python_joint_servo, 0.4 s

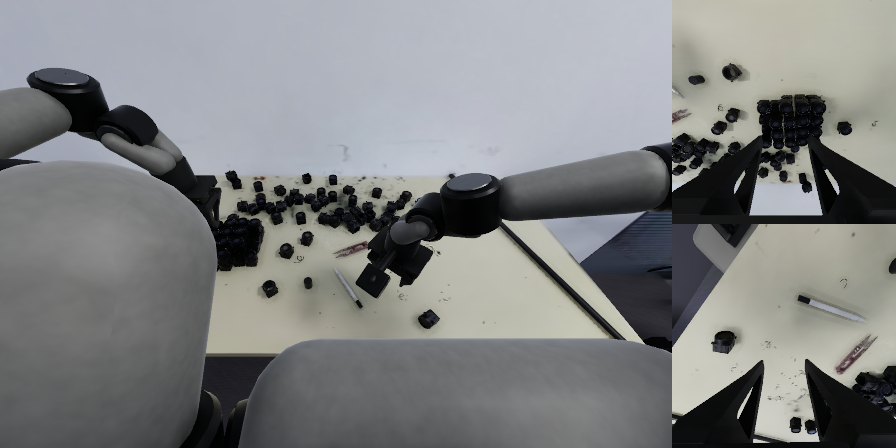R joints -79 51 -94 -131 -14 24 -64, 329 -55 81, 0 0 -100, 65 76 0, 48. L joints -39 84 -26 -108 -21 -80 -73, 397 332 170, 0 0 -100, 0 100 0, 54. Torso joints 520. Base. Camera 64 62 510, 69 0 -72, 0 -100 0
right.servo_j([-1.387, 0.890, -1.646, -2.287, -0.253, 0.420, -1.118])
right.gripper.move(0.048)
left.servo_j([-0.679, 1.473, -0.448, -1.883, -0.362, -1.393, -1.267])
left.gripper.move(0.054)
torso.move(0.520)
base.move(0.000, 0.000, 0.000)

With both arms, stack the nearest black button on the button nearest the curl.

right.servo_j([-1.426, 0.946, -1.705, -2.326, -0.234, 0.436, -1.072])
right.gripper.move(0.050)
left.gripper.move(0.055)
